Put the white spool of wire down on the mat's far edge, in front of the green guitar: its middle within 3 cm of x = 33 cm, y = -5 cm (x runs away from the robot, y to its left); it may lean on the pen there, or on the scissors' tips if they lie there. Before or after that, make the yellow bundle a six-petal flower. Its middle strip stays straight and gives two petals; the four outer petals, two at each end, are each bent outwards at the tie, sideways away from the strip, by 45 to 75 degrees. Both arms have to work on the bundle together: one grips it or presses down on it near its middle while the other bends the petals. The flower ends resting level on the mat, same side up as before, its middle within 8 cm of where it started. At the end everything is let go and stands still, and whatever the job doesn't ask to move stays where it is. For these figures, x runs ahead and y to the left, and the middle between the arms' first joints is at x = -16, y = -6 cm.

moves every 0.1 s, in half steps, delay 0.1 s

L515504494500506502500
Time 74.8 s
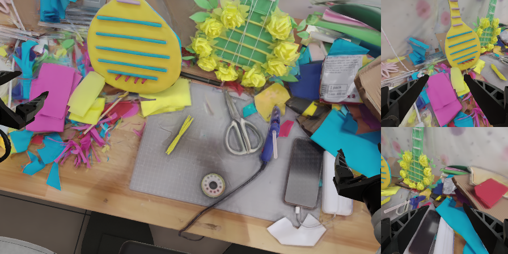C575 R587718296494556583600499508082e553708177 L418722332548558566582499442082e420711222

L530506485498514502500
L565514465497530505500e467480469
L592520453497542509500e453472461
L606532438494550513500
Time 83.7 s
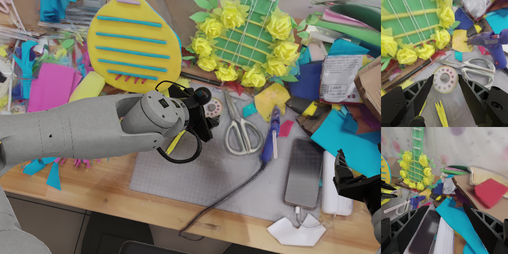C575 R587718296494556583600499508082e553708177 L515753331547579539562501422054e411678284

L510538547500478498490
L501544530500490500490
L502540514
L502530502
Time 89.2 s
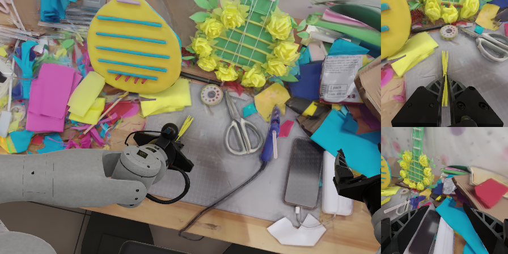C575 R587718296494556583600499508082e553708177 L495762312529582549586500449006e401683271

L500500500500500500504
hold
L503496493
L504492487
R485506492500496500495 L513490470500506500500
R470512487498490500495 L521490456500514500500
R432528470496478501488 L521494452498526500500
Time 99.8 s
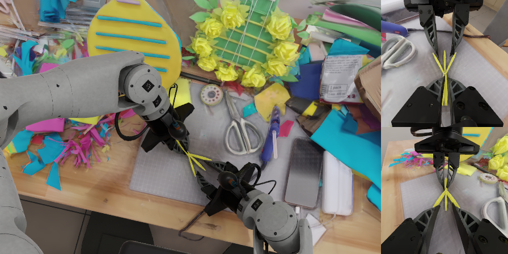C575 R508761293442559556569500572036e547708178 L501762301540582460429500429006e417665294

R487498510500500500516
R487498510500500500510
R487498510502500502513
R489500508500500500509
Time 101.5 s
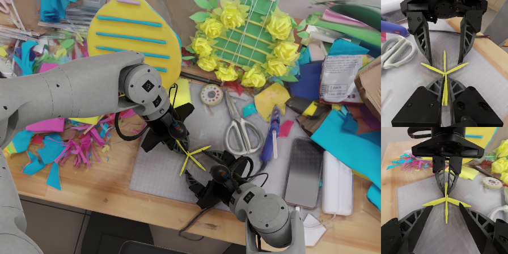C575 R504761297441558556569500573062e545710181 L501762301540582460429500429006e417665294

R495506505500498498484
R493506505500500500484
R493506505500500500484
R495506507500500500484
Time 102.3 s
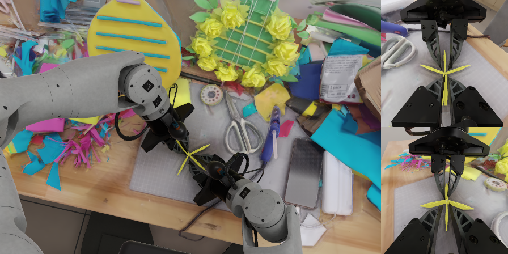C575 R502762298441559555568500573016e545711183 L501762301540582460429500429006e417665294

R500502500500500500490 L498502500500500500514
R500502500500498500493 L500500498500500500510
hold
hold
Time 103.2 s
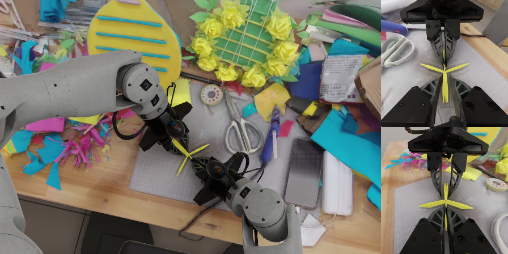C575 R502762299440558555568500574001e545711184 L499761302540582459429500429018e416664293

L464474540500498498492
L457482547500498500492
L466490540500498502490
L480492527502498500492
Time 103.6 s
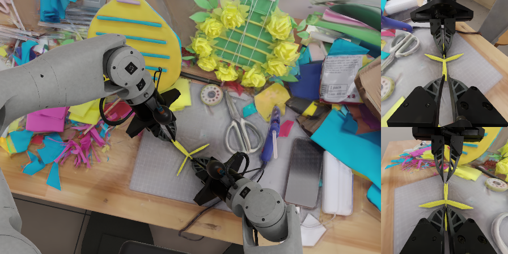C575 R502762299440558555568500574001e545711184 L492757309540582459429499429008e414662293

L490496512502498500495
L495498505
hold
hold
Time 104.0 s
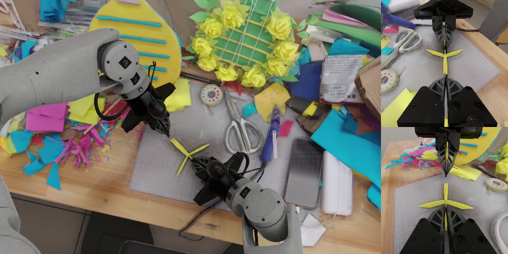C575 R502762299440558555568500574001e545711184 L490756311541582460430500429000e413661292

hold
L506500497503500495500
L509502494509498491500
L512504484516498483500
L515508477521496478500
L511506478516498483500
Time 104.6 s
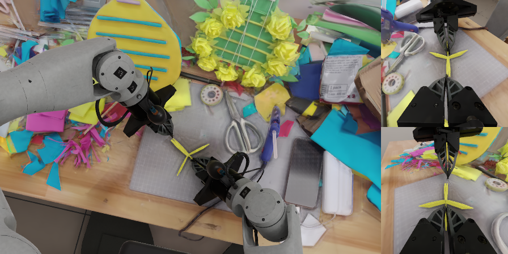C575 R502762299440558555568500574001e545711184 L493756311549582469432514428000e409661290

L503506481508498489500
L502502489503500495500
L497504492
L499502496
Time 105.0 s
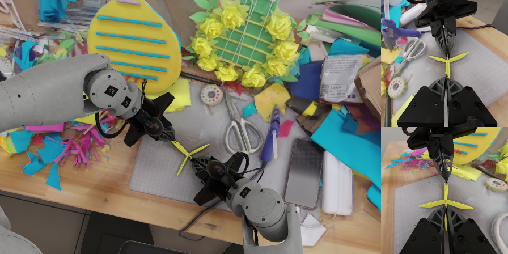C575 R502762299440558555568500574001e545711184 L494757308555580475434523428000e404661287

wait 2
L500504498
L500506498
L500508498
L498508498
L500508500
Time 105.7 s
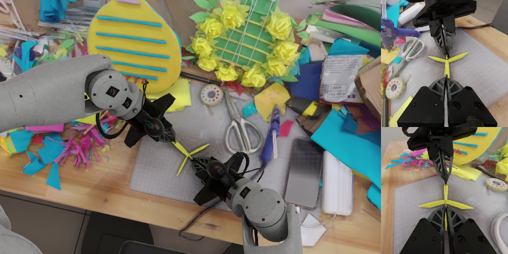C575 R502762299440558555568500574001e545711184 L494758308554580474433522429000e405662287

L500508500
L500508500
L500500500
hold
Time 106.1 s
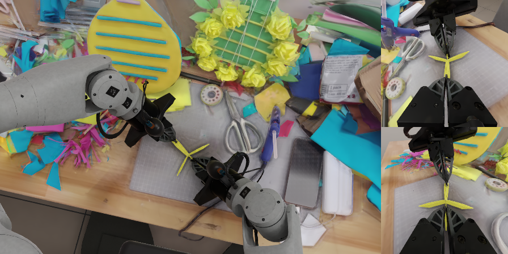C575 R502762299440558555568500574001e545711184 L495758308555580475434523429000e405662287

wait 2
L498504498
L498504498
L497504496
L497504494
L495504495
L493504493
L492504491
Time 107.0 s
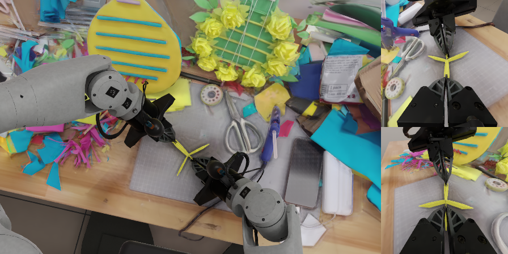C575 R502762299440558555568500574001e545711184 L494758308554580475434523429000e405662287

L492504491
L490504489
L490506489
L490506489
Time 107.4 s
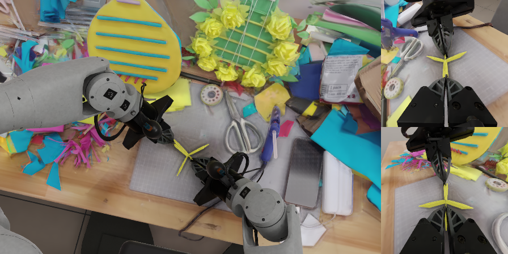C575 R502762298440558555567500574001e545711184 L493758307555580475434523429000e403662286

L490504489
L492498491
L497488494
L502490502487486508500
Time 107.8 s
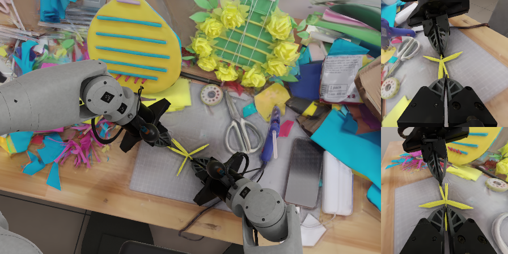C575 R502762298440558555567500574001e545711184 L492759305554580474433522429000e403661286

L505496507475474518500
L512498510468472525500
L514498512466470528500
L516496512471472523500
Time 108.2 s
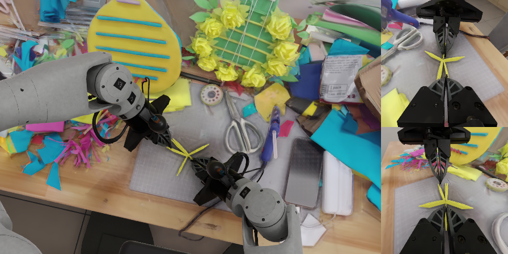C575 R502762298440558555568500574001e545711184 L492758305546582467447496416000e406661288

L512498510475476518500
L507504507485488510500
L505508505
L502506502
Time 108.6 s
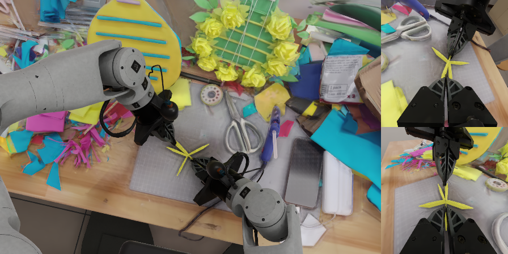C575 R502762298440558555568500574001e545711184 L493758307542582461459479411000e412663292

L502504502
L505504503
L505504505
L505504507
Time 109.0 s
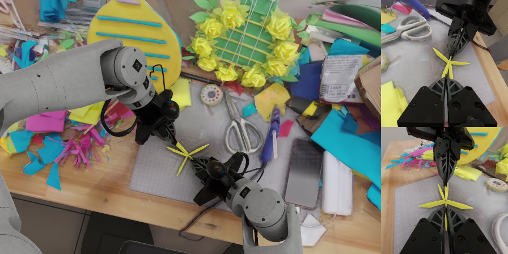C575 R502762298440558555568500574001e545711184 L494759307542582460459478411000e413663292

L507504507
L509504509
L510504511
L512504512
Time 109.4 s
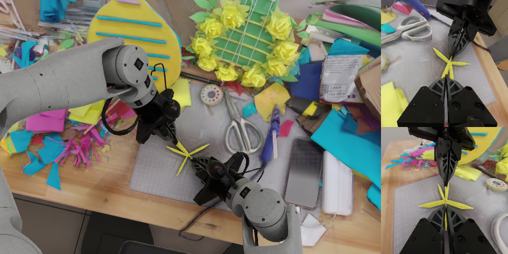C575 R502762299440558555568500574001e545711184 L494759307541582460459477412000e414663292

L508504509
L507494507
L505486503
L496488501512520488514
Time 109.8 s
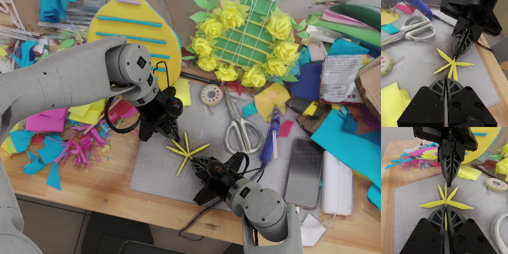C575 R502762299440558555568500574001e545711184 L496759309541582461460478411000e415664293

L487494496521538480507
L481500493521540480506
L483500495519538481500
L492500499513520490500
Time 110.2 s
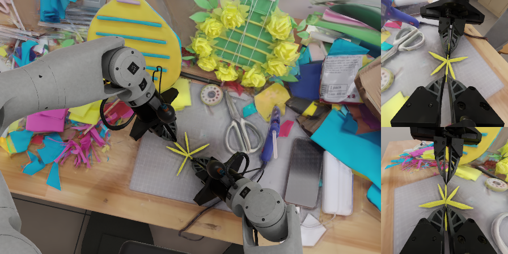C575 R502762299440558555568500574001e545711184 L493758308542582461436496423007e413662292

L498500500504504497500
hold
hold
hold
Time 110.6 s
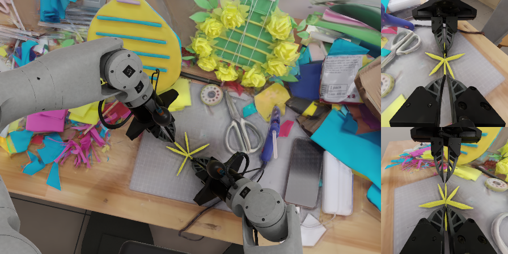C575 R502762299440558555568500574001e545711184 L493758308542582461432500426008e412662292

L500504500
L500508500
L500512502
L502514500
L504512497500500500513
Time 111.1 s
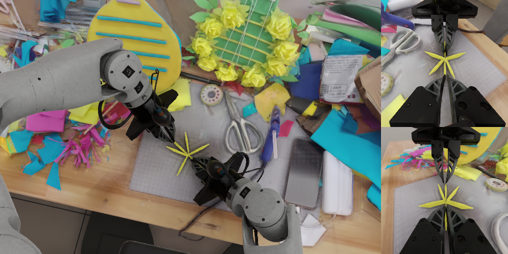C575 R502762299440558555568500574001e545711184 L493759308542582461432500426008e413662292

L504508497500500500513
L505504495500500500521
L509502492500500500515
L511500490500502500520
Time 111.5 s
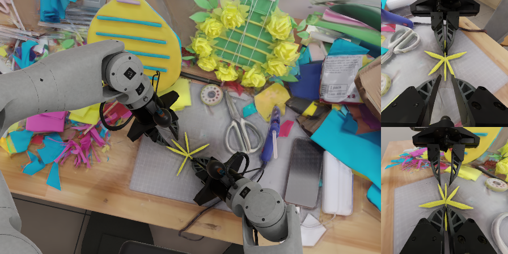C575 R502762299440558555568500574001e545711184 L493760308543582462433500426030e413663292

L511500490500502500513
L511502490500500500515
L511502490500500500509
L511502490500500500511
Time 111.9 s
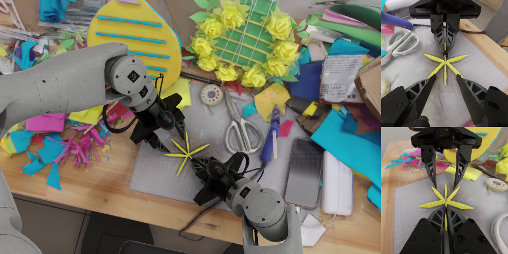C575 R502762299440558555568500574001e545711184 L495760306542582461432500426052e414663292

L509500492500500500507
L507500493500500500508
L509500492500500500505
L507500495
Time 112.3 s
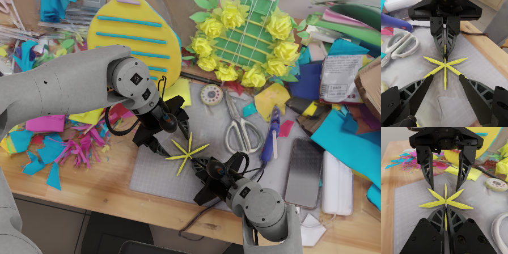C575 R502762299440558555568500574001e545711184 L496760305542582461433500426063e414663292

L503502495
hold
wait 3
R500500500500502500514 L500496500
R500500500500502500509 L498492502
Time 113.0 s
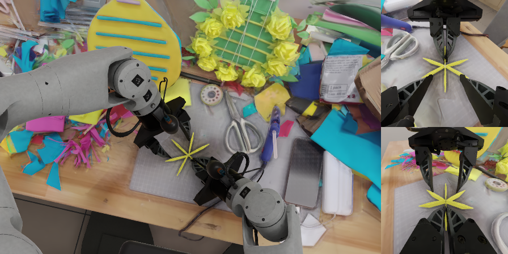C575 R502762299440559555568500574002e545711184 L497760304542582461433500426065e414663292

R500498500500500500506 L493480507
R502496502 L488470512
R502492500 L483450521
R504488499 L478432528
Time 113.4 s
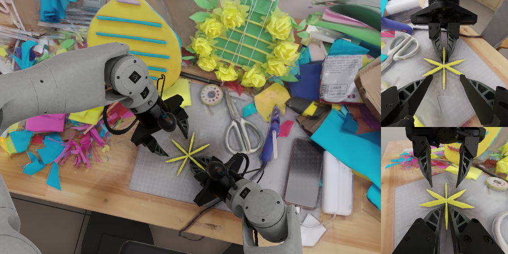C575 R502762298440559555568500574010e545711183 L495756305542582461432499427065e412661292

R507476495 L480434529
R511468490 L482444525
R525458478502500500507 L488464516
R539452465502500500507 L494476513
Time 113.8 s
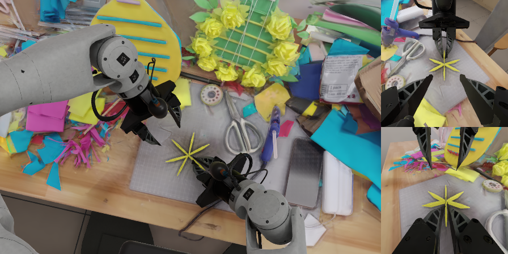C575 R504758296440559555568500574011e546710181 L491745309542582461432500426065e408656291

R543458463500502498510 L497488505
R539464465500502500506 L499492504
R526476475500500500505 L500496502
R520486485 L500496502
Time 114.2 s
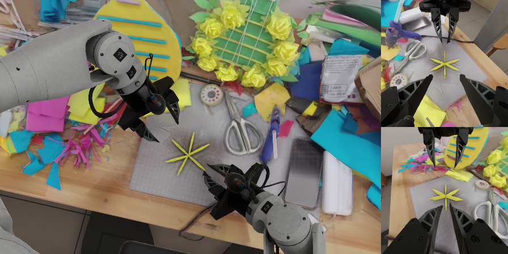C575 R511750290440559555568500573022e550706174 L490743310542582461432500426065e408655291

R507490495 L500496502
R504496497 L500496502
hold
hold
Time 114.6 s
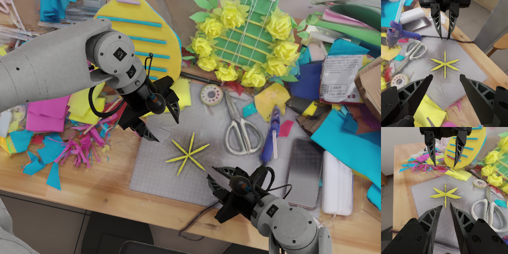C575 R513749288441559555568500573023e550706173 L491743310542582461432500426065e408655291

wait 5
R493508507 L504506497
R486518514 L507512493
R470540527 L518528483500500500506
R457556537 L526540474500500500506
R464552528500500502492 L531550465500502500507
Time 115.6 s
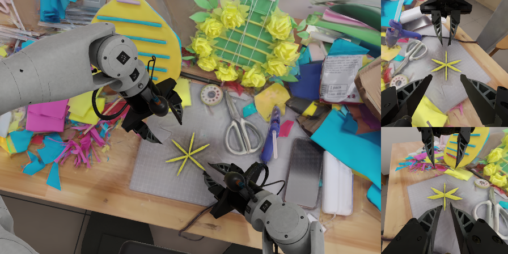C575 R510754292441559555568499573023e549707176 L493746309543582462433501426069e409656291

R477542518500500502492 L533554464498502500505
R487530508498500500494 L527548467
R491520506 L520540474
R494510503500500500489 L514532484
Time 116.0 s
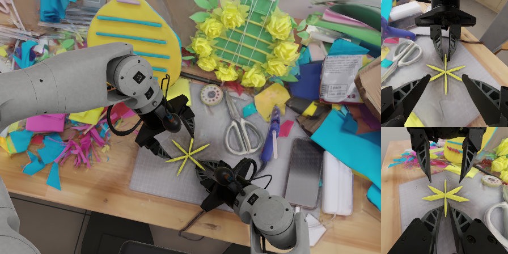C575 R506761295441559555568500573016e547710180 L499755303543582461432500426074e413661292

R496504503500500500493 L510528486
R496502501500500500493 L509524491
R496502501 L507522491
L507514493
